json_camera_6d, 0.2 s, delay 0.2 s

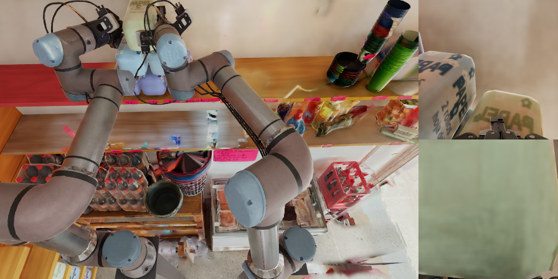R -171 -415 838, -24 -62 75, -1 -77 -64, 45. L -301 -410 833, 42 -58 69, -1 -77 -64, 0. Camera 1096, -1 -57 -82
{"right": {"position": [-0.171, -0.415, 0.838], "rotation": [-0.970, 0.161, -0.182, -0.008, -0.769, -0.639], "gripper": 0.045}, "left": {"position": [-0.301, -0.410, 0.833], "rotation": [-0.907, -0.266, 0.325, -0.005, -0.767, -0.642], "gripper": 0.000}}

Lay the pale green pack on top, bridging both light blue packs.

{"right": {"position": [-0.176, -0.415, 0.843], "rotation": [-0.964, 0.174, -0.199, -0.013, -0.782, -0.623], "gripper": 0.045}, "left": {"position": [-0.298, -0.411, 0.837], "rotation": [-0.907, -0.254, 0.335, -0.012, -0.780, -0.625], "gripper": 0.000}}
